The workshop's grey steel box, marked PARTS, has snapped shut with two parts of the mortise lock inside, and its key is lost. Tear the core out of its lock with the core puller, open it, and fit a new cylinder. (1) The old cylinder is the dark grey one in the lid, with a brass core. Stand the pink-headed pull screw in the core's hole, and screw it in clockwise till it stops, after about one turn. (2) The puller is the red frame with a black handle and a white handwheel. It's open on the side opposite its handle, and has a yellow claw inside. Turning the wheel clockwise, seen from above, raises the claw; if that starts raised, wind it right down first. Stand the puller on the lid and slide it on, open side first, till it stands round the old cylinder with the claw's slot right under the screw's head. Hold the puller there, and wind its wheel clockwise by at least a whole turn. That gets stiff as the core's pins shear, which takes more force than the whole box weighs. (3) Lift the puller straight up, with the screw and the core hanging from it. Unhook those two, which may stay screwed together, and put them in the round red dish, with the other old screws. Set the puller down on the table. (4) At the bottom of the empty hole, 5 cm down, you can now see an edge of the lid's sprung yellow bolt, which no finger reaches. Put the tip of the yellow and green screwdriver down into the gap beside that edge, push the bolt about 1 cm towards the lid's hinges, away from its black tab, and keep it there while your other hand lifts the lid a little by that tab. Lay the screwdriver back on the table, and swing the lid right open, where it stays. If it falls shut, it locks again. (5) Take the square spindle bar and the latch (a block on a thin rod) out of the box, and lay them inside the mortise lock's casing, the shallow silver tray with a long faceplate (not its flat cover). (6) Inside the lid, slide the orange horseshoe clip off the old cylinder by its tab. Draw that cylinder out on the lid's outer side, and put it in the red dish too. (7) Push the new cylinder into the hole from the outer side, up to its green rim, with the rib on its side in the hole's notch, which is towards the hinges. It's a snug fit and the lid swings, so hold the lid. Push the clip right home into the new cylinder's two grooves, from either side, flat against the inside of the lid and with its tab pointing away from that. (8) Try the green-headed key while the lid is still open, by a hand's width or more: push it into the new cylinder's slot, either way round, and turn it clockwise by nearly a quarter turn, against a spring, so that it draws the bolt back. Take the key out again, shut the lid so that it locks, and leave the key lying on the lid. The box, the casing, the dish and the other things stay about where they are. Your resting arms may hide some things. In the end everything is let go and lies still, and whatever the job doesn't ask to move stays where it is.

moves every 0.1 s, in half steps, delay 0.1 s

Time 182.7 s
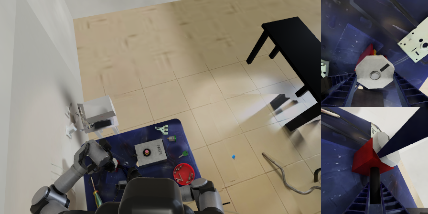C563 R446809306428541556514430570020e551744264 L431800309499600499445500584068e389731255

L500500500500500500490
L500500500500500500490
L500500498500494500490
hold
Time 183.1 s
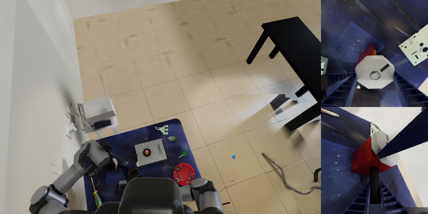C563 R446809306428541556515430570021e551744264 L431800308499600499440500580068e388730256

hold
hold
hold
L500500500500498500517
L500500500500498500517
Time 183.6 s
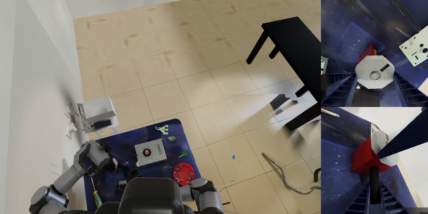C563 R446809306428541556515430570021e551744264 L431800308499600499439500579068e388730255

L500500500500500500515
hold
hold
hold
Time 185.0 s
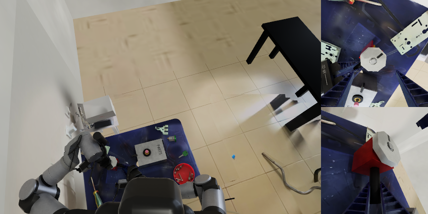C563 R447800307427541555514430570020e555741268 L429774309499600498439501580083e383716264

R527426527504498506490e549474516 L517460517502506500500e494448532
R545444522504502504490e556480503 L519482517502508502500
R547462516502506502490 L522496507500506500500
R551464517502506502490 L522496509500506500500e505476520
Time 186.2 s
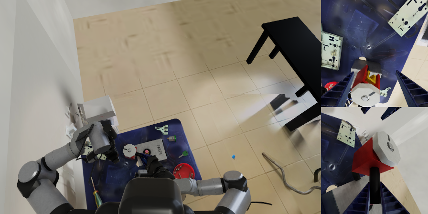C563 R475778317431536563522428565020e583726269 L441766316499600499450500587083e386702277

R553470513502506502490 L520500509500506500500
R567466519504508500490 L523500511500508500500e515480521
R537474512 L514500507e507472516
R540486506500504500490 L514500509500504502500
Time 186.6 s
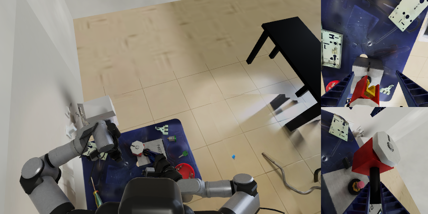C563 R486773320434535566525427564020e591722265 L445766317500600499454501589083e389700280

R558492505500506500490 L524500509500508502500
R558496507500508500490e536480468 L526500509500508500500
R544516494498506498490 L521500511500506500500e515484517
R539528488496504498490 L520500509500506500500e515480517
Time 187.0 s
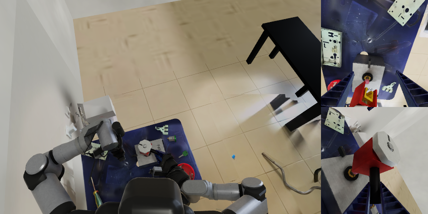C563 R496773320437536569527427563020e597718260 L449766319499600499458501591083e392699283

R539534490494504498490 L518498509502506500500
R532530492 L516500507
R518516495 L510500504500502500500
R516514497498500498490
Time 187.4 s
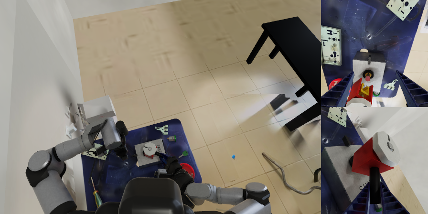C563 R502779317438539569528429565020e599717256 L453766320500600500461500592083e394697286

R514514499 Le500482504
R516516499498502498490 Le500480504
R512514499 L496500502
R510510499
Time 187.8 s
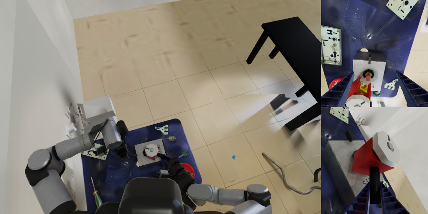C563 R505782317439540568527430566020e600717255 L453766321499600499462500592083e395695286

R510510499
R508508500
R506508502
R504508502500502498490
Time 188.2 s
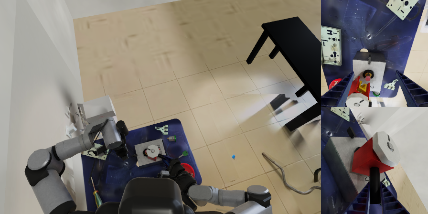C563 R506784316439540568527430566020e600718254 L453766321499600499461500592083e394695286

R502506502 Le500486502
Le500486502
hold
hold
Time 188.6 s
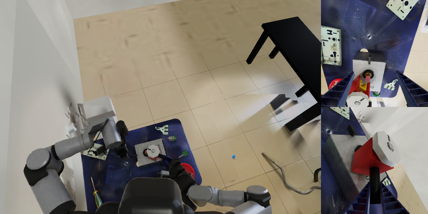C563 R506785316440541569527430566020e600718254 L453766321499600499461500592083e394693286

hold
R496504500
R494508500498502498490
R494508500
R492504502
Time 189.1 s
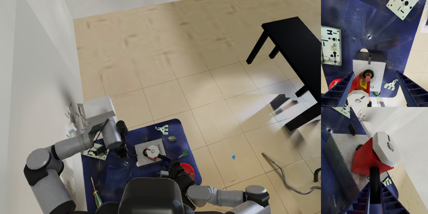C563 R506786316441542569527430566020e599719254 L453766321499600499461500592083e394693286

R488504503500502498490
R494504504
R490500503
R490500505
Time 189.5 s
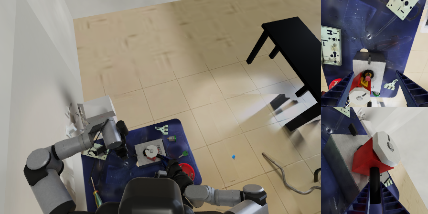C563 R504787316442543569527430566020e598721255 L453766321499600499461500592083e394693286

R490500505
R492500506
R488500505
R488498505
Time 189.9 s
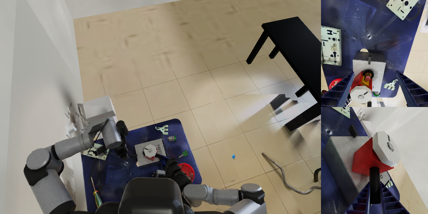C563 R502788317442543569527430566020e596722256 L453766321499600499461500592083e394693286

R490498507
R488500507
R490500505
R490500505
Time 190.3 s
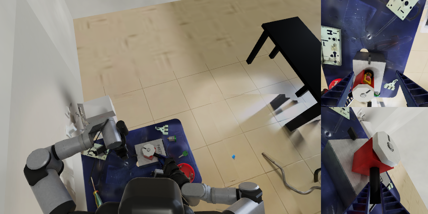C563 R500788318442543569527430566020e594723257 L453766321499600499461500592083e394693286

R490500505
R490498505
R490500505
R488500507
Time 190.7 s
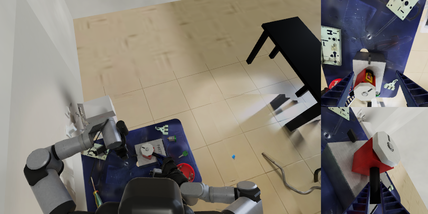C563 R498788319442543569527430566020e593724259 L453766321499600499461500592083e394693286

R490500505
R494500504
hold
hold
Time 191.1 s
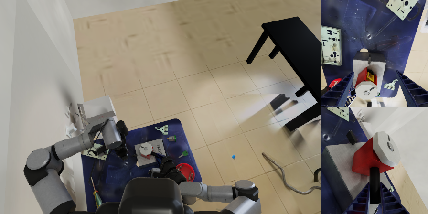C563 R496788320442543570527430566020e592725259 L453766321499600499461500592083e395693287

R500500500
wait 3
L530506506
R502500500 L558512509
L560512507500504500500
L556514509
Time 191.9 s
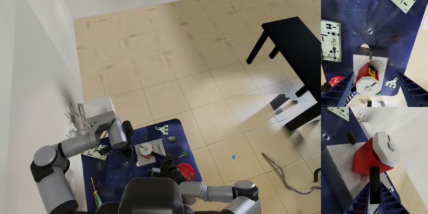C563 R496788320442543570527430566020e592725259 L460767322500600499462500592083e400695290

L564516511
L558514509
L550512509
L548514508
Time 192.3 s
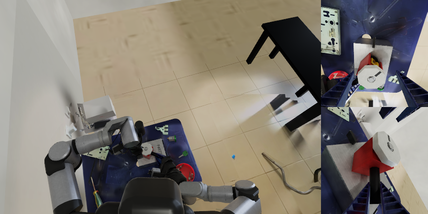C563 R496788320442543569527430566020e592725259 L472770324500600500462500593083e410698294

L546512506
L528508505
L520512505
L516518505
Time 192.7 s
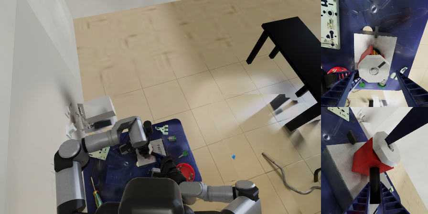C563 R496788320442543569527430566020e592725259 L479772325499600499462500593083e418699296

L516518501
L510512501
L504512498
L502514500
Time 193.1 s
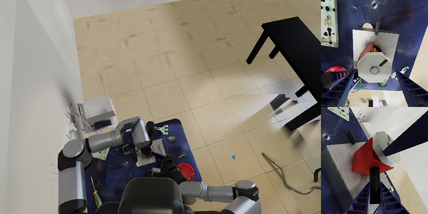C563 R496788320442543569527430566020e592725259 L482775325499600500462500592083e420701297

L500516498
L500514498
L500514498
L502510498
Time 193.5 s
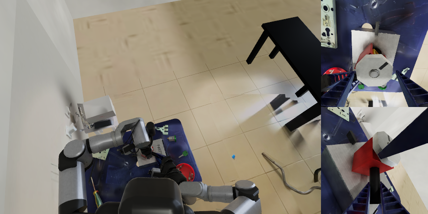C563 R496788320442543569527430566020e592725259 L482777325499600500462500592083e420702296

L500506498
hold
hold
hold
L500504498500502502460
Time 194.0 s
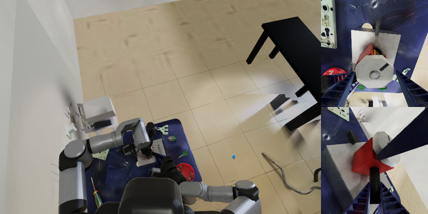C563 R496788320442543569527430566020e592725259 L482778325499600500462500593083e421702296

L500504496500502502460
L502502496500500502460
L500500498500500500460
L500500498498544500460
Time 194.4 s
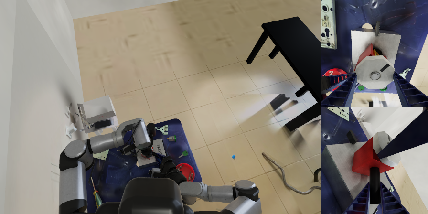C563 R496788319442543569527430566020e592725259 L482779325499600500462500593068e421702297

L500500498498586500460
L500500498500594500490
L500500498500594500490
L500500498498596500490e510506501
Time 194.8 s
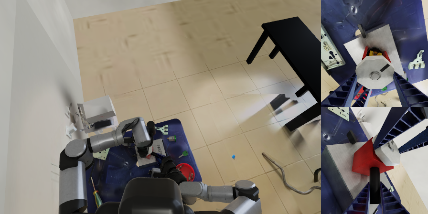C563 R496788319442543569527430566020e592725259 L483779325499600500520500598068e422701297

L500500498498596502490e514508501
L500500498500596500490
L500500498500596500490
L500500498500596500490
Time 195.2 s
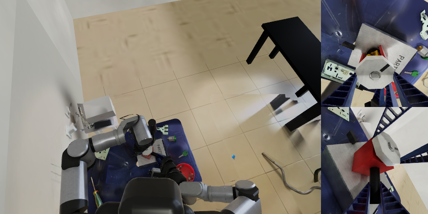C563 R496788319442543569527430566020e592725259 L483779325499600501581500559068e424701297

L500500498498596502490
L500500498498596502490
L500500498500596500490e512504501
L500502498500596500490e508506500
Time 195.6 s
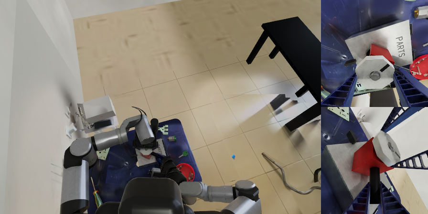C563 R496788319442543569527430566020e592725259 L483779325500600501600500490068e426699298

L500502498500596500490
L500500498500596502490
L500500498500598502490
L500500498500598502490
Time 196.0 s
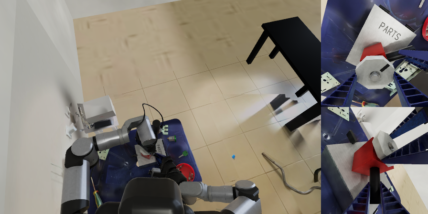C563 R497788319442543569527430566020e592725259 L483779324501600501568500426068e427699298

L500500498500598500490
L500500498500598500490e496506498
L500500498500596500490e496508498
L500500498500554500490
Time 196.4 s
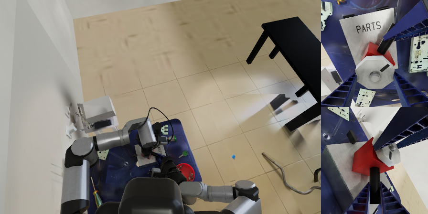C563 R497788319442543569527430566020e592725259 L483779324501600500501500400068e427698298

L500500498500514500490
hold
hold
L500500498500500500517
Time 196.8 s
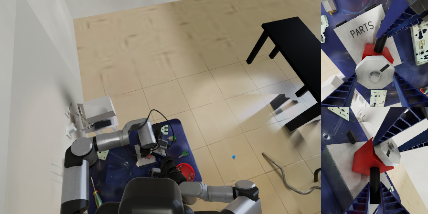C563 R497788319442543569527430566020e592725259 L483779324501600500486500401068e427699298

L500500498500500500517
L500500498498500500515
hold
hold
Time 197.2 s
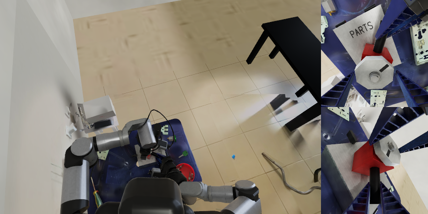C563 R497788319442543569527430566020e592725259 L483779323501600500486500401083e427699298

hold
hold
L502500500500456500500
L502500500500410500500
L500500500502396500500
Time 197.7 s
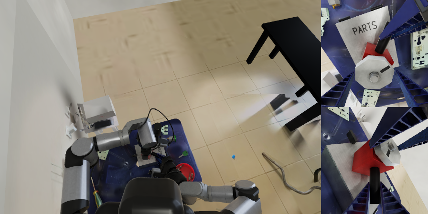C563 R497788319442543569527430566020e592725259 L483779323501600500509500400083e427699298

L500500502502396500500
L500500500500398500500
L500500502500396500500
L500500502500396500500
